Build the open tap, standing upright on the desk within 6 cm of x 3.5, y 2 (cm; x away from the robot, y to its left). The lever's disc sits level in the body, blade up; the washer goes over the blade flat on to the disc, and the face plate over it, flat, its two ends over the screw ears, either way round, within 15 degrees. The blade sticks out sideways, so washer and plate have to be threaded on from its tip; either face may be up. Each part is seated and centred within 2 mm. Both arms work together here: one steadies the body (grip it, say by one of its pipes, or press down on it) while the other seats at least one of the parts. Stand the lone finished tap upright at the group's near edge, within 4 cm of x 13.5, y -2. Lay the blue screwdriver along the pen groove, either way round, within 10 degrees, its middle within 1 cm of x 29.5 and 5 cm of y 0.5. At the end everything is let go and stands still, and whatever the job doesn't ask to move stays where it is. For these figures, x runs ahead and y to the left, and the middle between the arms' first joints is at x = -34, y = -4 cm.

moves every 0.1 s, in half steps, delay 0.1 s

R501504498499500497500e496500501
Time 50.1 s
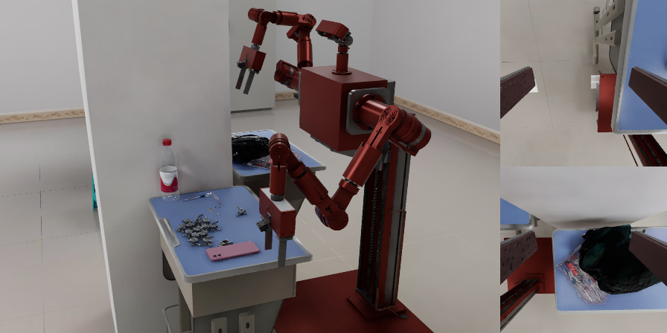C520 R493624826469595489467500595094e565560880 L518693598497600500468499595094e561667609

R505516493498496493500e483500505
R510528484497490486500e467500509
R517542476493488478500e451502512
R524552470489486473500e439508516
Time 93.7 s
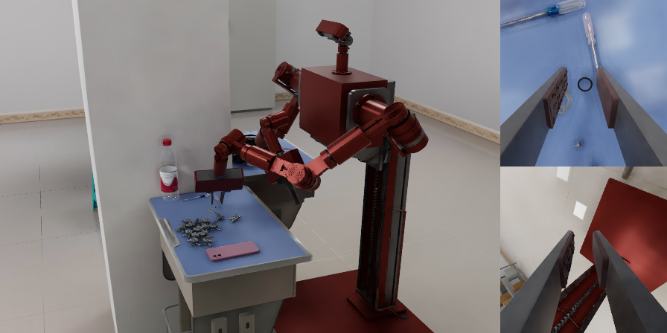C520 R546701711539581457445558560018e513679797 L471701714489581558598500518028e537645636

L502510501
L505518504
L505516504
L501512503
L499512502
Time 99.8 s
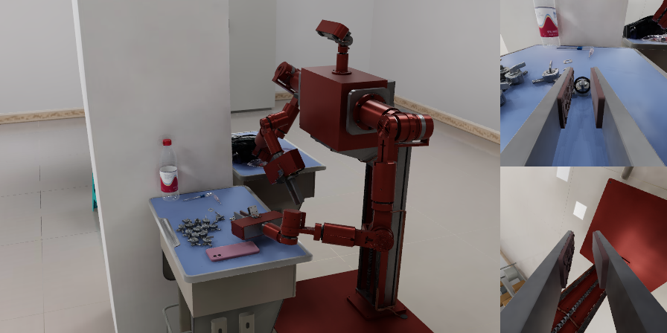C520 R546701711539581457445558560018e513679797 L491698683450513586586500550015e596686613

L497502508
L495500509
L494496511499500497500
L495498507495500496500
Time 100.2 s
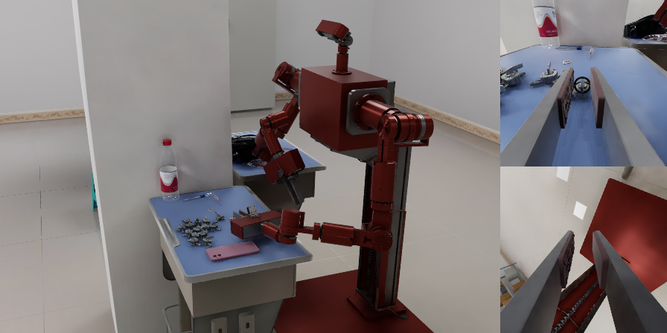C520 R546701711539581457445558560018e513679797 L489698685450515585586500550015e595686613

L496500505492500497500
L496502505491500495500
L499502504488500493500
L499500504487500495500
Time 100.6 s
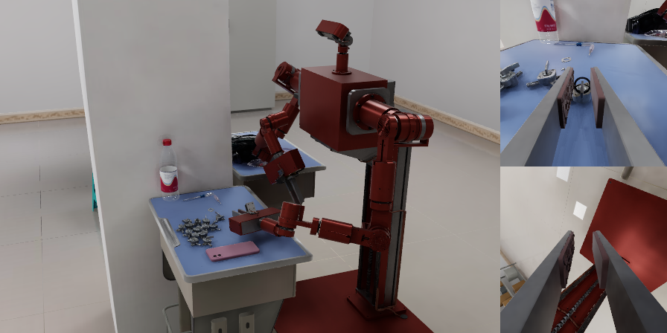C520 R546701711539581457445558560018e513679797 L489698686451522584586500550015e593685612

L497500503488500493500
L499502504488500493500
L501502504488500493500
L499502504488500493500
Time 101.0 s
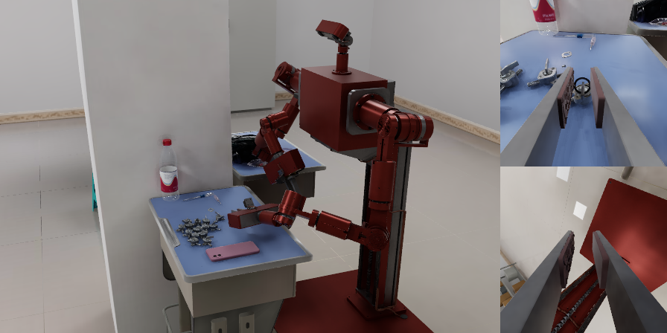C520 R546701711539581457445558560018e513679797 L488698687452532582586500551015e591684610

L498500506488500493500
L498498506488500493500
L497500503488500493500
L497502501486500493500
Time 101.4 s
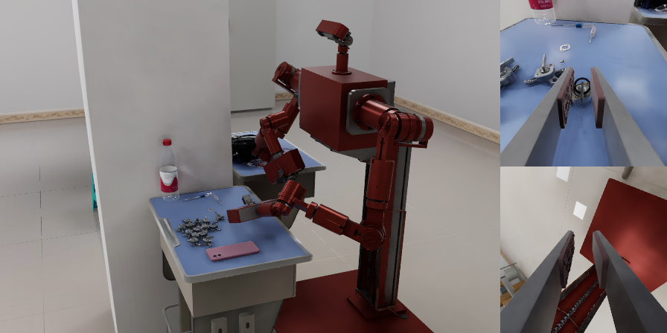C520 R546701711539581457445558560018e513679797 L488698688454542578586500551015e587682610

L497502501486500493500
L497500501488500493500
L499500502488500493500
L499502502488502493500
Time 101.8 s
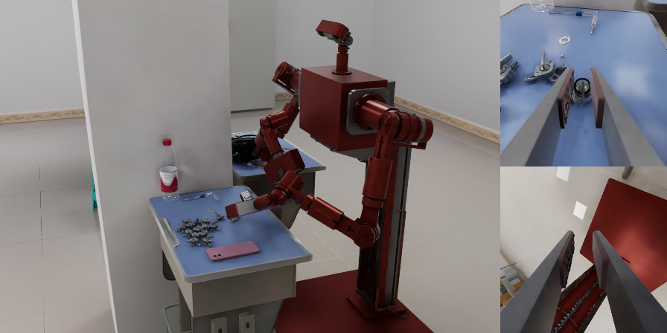C520 R546701711539581457445558560018e513679797 L488699688456552573586500551015e581680610

L497500501488502493500
L497500501488500493500
L499504502487500495500
L500504500488500493500
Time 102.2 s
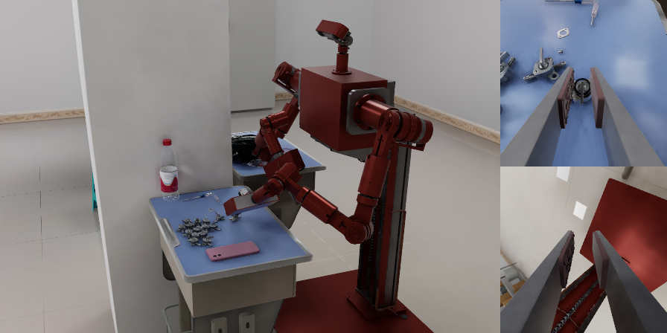C520 R546701711539581457445558560018e513679797 L488699688460561568586500551015e576678611

L498504499488500493500
L497502501488500493500
L497502501488500493500
L497502501488500493500
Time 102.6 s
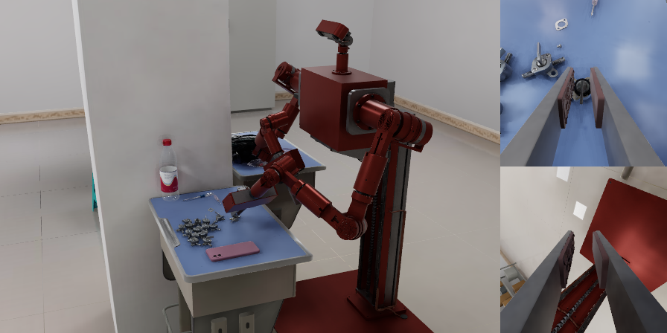C520 R546701711539581457445558560018e513679797 L487700688463569562586501550015e570676612

L499502502488500493500
L499502502489500494500
L500502500491500495500
hold
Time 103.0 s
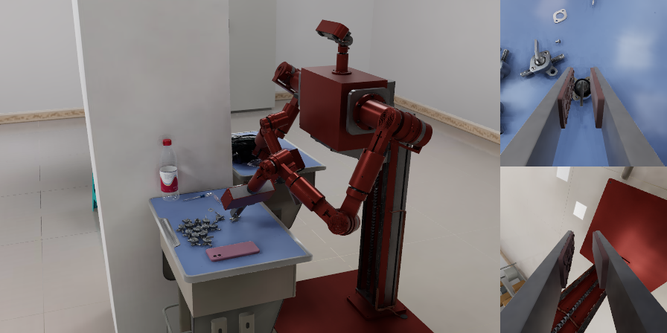C520 R546701711539581457445558560018e513679797 L487701689466575557586501550015e565673614

hold
hold
hold
L500500500500500500514
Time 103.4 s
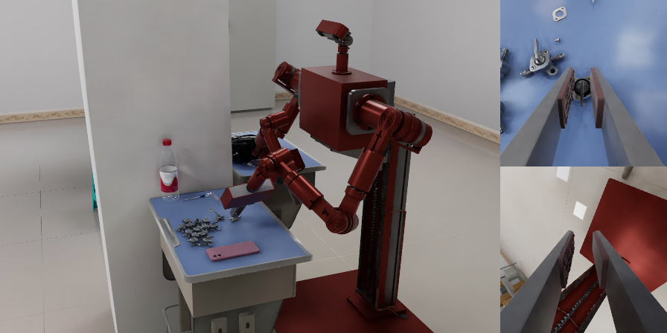C520 R546701711539581457445558560018e513679797 L487700689467576556586501550015e564673614

L500500500500500500510
hold
hold
hold
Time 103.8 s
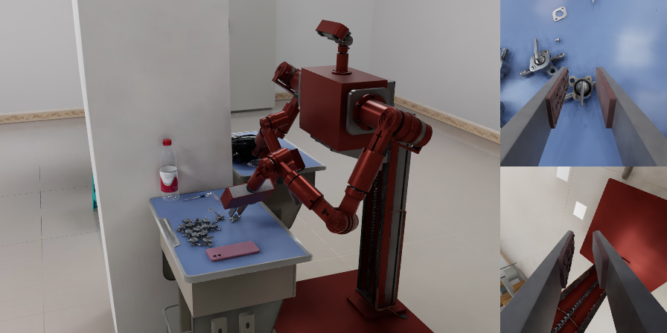C520 R546701711539581457445558560018e513679797 L487700689467576556586501550026e564672614

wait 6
L497472501500500500509
L497446503500500500509
L470456530496502499500
L442480554493502495500
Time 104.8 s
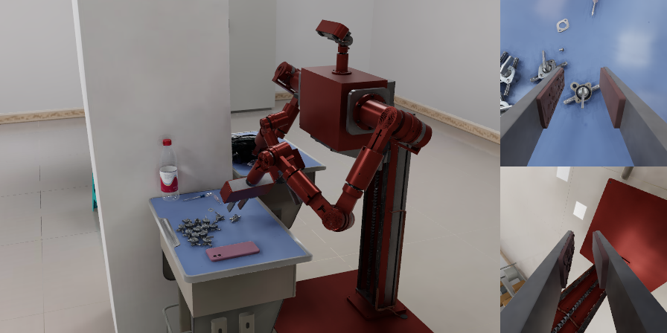C520 R546701711539581457445558560018e513679797 L485694691468577555586500550034e558668618

L428490570492502497500
L425498573494502498500
L439500563
L447502553496502499500
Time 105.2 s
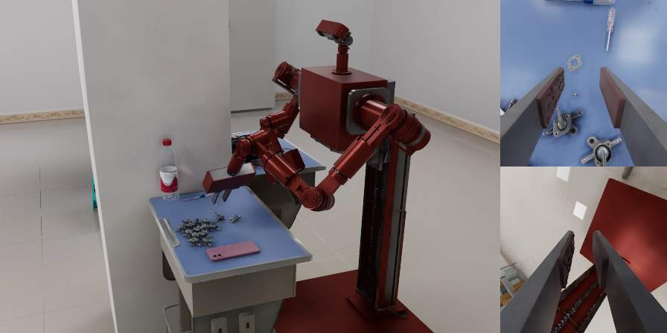C520 R546701711539581457445558560018e513679797 L470694705470580552587500550034e546658629

L466518535e473464522
L483528517e489484500
L492530505
L499526502
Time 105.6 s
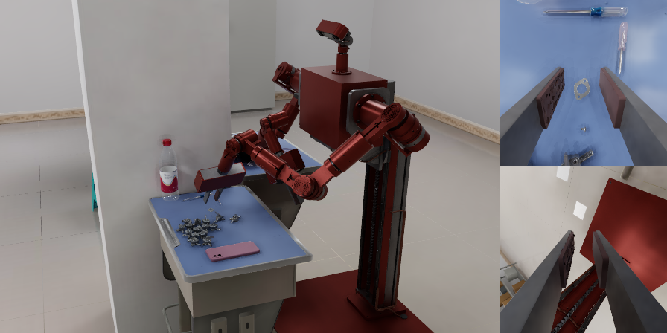C520 R546701711539581457445558560018e513679797 L465698709471581551587501549034e542653634

L502516501
L500504500
hold
hold
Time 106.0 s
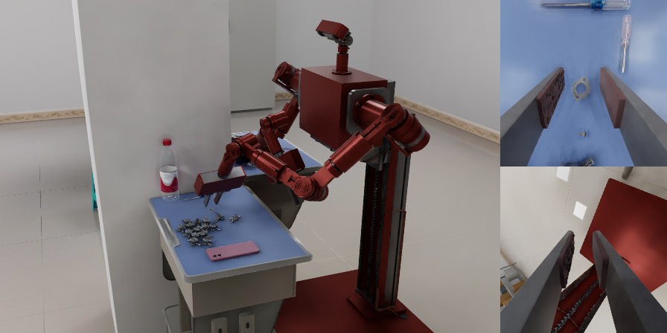C520 R546701711539581457445558560018e513679797 L465700710471581551587500549034e543654634

L499510497
L498520493
L500518494
L501514496
L500512500
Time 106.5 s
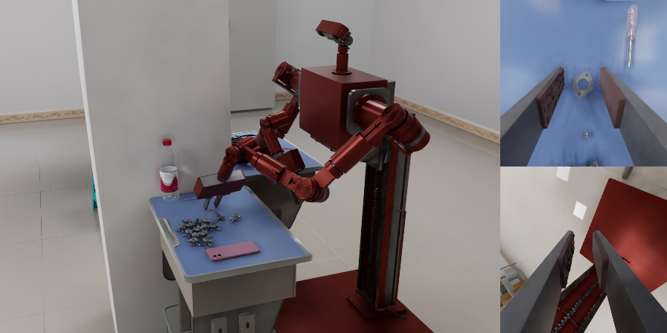C520 R546701711539581457445558560018e513679797 L465703709471581552587500549034e543655634

L500510500
L500506500
hold
hold
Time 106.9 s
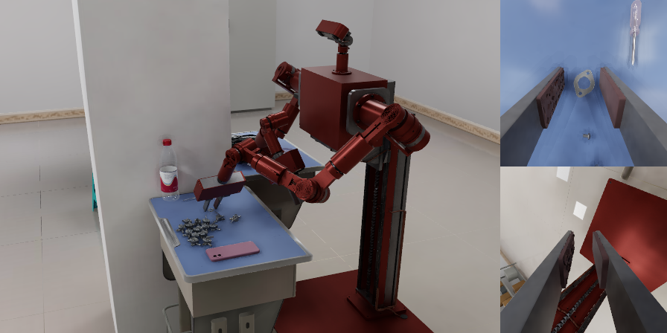C520 R546701711539581457445558560018e513679797 L465704709471580552587500549034e544656634

hold
L500500500500500500481
L500500500500500500481
L500502500500500500492
hold
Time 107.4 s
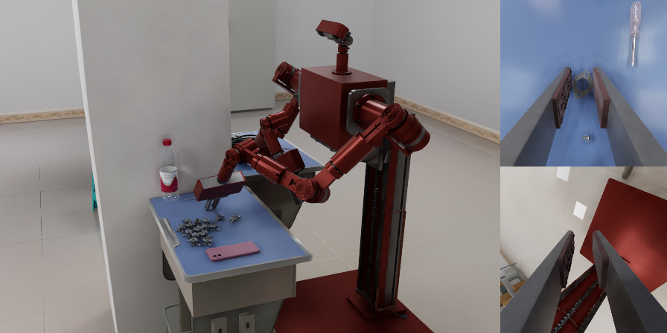C520 R546701711539581457445558560018e513679797 L465704709470580552587500549020e544656634

hold
hold
L500500500500500500506
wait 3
R468494507498500512516 L501488498
R433488514496498522516 L501476498
R412484519495500530505 L504476495504502501500
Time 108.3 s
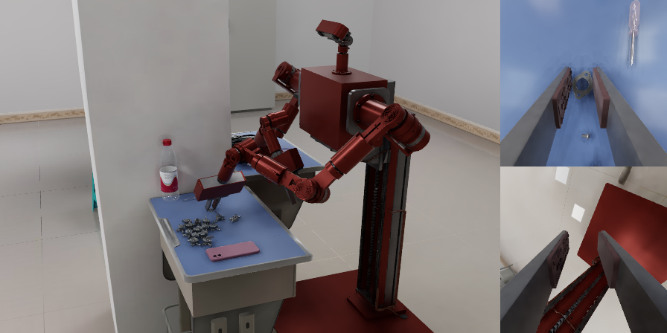C520 R539700712533583456440555559034e509677798 L465703709471581551587501549020e544656633

R398480523496500535500 L507476492506502502500
R394480523495500537500 L514482484511504506500
R394480523493500536500 L518484481516506508500
R398484525494500534500 L518488479519506507500
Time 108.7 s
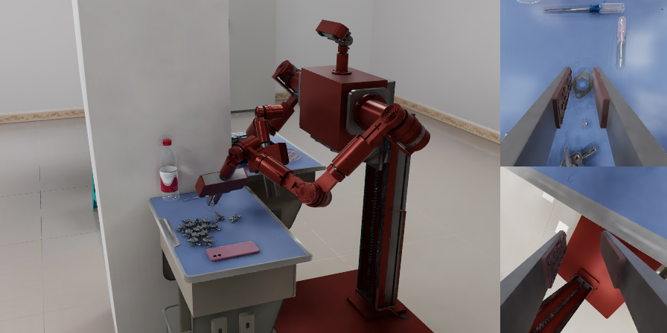C520 R518695717511587452428540556034e501674801 L468698706469575559589500546020e547659627

R392484527495500537500 L521488478519506507500
R392488529505510538500 L521490476516504508500e533524450
R398494529512522536500 L521488478516504508500e534520453
R394494530521528542500 L521490478518506509500
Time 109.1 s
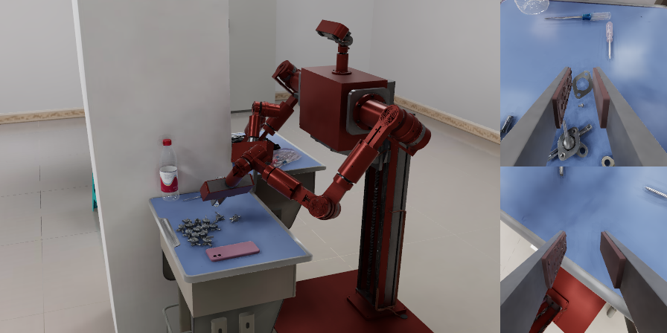C520 R495693723483588455423517562034e500672802 L472695702468565569591500542020e554665618

R397498531526534541500 L523490478519506507500
R399498532527534544500e492480459 L521492478517506506500
R399498534527536544500e497484461 L521492478518506509500
R413500530525532537500 L521492476519504507500
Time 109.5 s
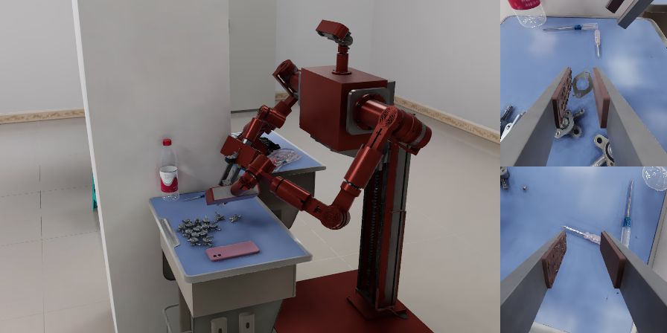C520 R472693730446583483444480580034e496667796 L477693697468552579593501537020e562669612

R423502525521528531500 L523494477517500506500
R445508516515518524500 L524494475517496506500
R466518511510510514500 L525498473517494506500
R485522505504506506500 L525500473517494506500
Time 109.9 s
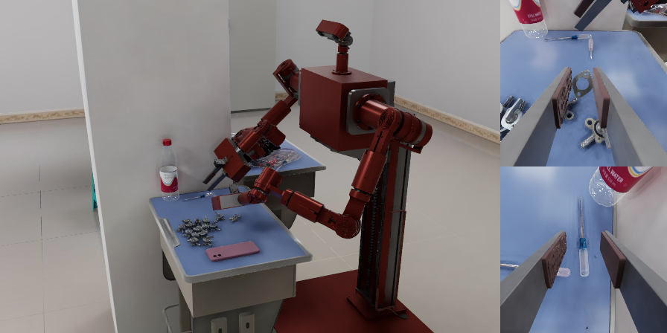C520 R460694734431572501461462584034e495665792 L481691692464540584592501539020e572674608

R497522501 L527500473517494506500
R500514500 L527500473517492506500
L524502475516492508500
L524504475516494508500
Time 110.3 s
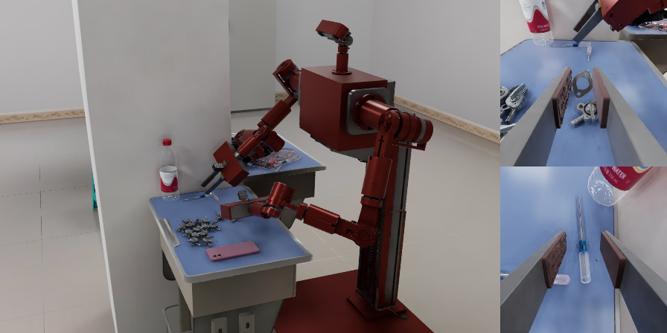C520 R459697734430572502462461584034e495665793 L487691686458527587590502544020e584680606

L527502473517494506500
L523504477517494506500e548520520
L519508481515494505500e541520523
L512516491508496501500
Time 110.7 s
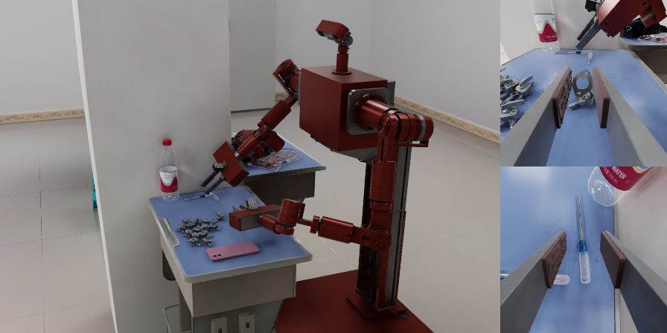C520 R459697734430572502462461584034e495665793 L491692681452514587588502548020e594683608

L506522496
L502520501
L499516504
L499510504
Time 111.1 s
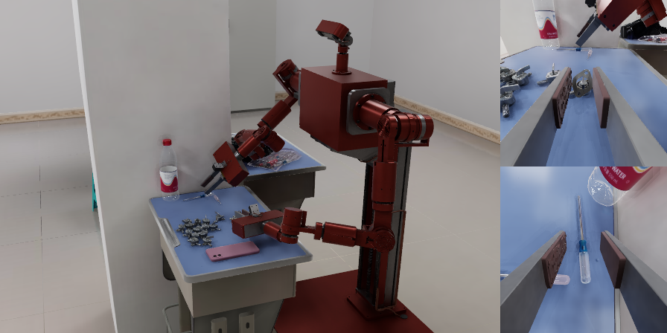C520 R459697734430572502462461584034e495665793 L492696681452514587587501548020e596685610

L499506504
L497502501
L499500502
hold
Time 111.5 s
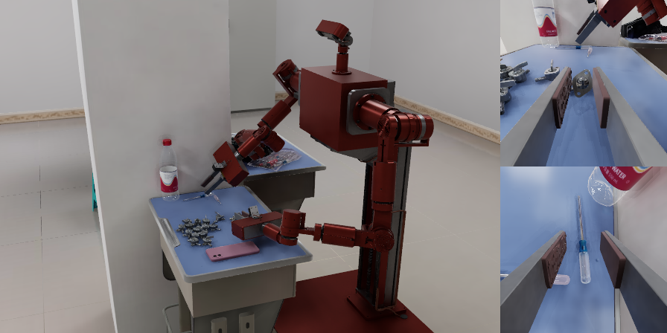C520 R459697734430572502462461584034e495665793 L492697681452514587587500548020e596685611

hold
R501506504500500500487 L497502503
R502512511500500500487 L494502506
R502514511500502500495 L495502507
